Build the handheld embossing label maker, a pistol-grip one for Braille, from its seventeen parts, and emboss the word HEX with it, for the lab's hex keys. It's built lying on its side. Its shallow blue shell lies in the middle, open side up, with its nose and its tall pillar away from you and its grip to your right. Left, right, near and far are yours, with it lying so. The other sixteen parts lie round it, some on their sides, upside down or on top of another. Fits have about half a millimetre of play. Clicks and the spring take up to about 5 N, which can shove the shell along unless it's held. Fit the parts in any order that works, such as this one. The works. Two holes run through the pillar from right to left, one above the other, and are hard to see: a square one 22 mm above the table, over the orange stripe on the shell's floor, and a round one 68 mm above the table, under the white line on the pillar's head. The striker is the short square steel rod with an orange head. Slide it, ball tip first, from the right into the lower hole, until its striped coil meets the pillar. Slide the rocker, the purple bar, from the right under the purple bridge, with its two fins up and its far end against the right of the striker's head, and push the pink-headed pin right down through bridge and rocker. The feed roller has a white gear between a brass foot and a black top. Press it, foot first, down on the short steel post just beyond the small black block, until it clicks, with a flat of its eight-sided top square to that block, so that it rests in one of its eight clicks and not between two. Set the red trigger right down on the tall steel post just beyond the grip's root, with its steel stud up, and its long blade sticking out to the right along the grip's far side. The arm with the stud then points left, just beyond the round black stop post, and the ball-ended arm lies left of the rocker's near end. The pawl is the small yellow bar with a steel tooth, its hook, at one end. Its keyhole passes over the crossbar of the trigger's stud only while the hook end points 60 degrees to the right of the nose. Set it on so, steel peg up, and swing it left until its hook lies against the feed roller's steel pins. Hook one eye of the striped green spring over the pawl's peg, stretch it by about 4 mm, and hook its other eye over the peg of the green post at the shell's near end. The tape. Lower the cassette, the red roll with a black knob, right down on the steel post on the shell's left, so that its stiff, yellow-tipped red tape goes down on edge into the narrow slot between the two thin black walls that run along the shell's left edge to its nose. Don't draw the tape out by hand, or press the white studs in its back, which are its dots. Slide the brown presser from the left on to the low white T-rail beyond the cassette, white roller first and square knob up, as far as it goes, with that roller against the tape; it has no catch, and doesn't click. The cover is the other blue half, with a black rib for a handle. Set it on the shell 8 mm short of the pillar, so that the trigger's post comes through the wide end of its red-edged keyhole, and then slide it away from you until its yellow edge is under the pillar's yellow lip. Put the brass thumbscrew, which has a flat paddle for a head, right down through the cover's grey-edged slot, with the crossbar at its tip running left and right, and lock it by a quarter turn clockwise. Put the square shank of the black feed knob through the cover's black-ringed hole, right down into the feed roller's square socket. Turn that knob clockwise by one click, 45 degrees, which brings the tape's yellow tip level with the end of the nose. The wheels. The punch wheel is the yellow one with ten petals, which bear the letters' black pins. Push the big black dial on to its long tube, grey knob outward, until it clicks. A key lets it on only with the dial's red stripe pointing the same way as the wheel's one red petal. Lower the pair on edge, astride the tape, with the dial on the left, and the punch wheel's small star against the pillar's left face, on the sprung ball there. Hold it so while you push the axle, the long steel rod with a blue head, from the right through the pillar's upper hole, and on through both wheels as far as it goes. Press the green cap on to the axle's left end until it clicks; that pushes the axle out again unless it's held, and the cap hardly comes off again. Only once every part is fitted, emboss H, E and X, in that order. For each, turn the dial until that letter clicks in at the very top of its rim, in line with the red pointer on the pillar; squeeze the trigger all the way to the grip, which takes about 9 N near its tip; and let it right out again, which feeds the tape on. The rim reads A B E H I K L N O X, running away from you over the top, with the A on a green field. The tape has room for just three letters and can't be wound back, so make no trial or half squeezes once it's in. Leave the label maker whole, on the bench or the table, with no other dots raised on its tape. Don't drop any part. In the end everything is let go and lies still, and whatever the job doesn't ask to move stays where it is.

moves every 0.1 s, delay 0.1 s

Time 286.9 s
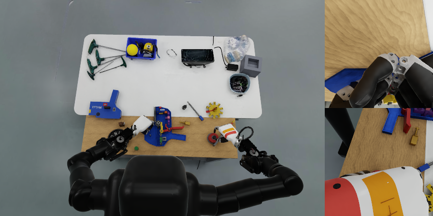C573 R581800299439578489482499598031e618702242 L488826314552584487551481584000e412750257

R511504501499506501500 L495507496
R510505500499505501500 L495507496
R507503501499503501500 L495507496
R503504501 L495507496
R500506501 L495507496
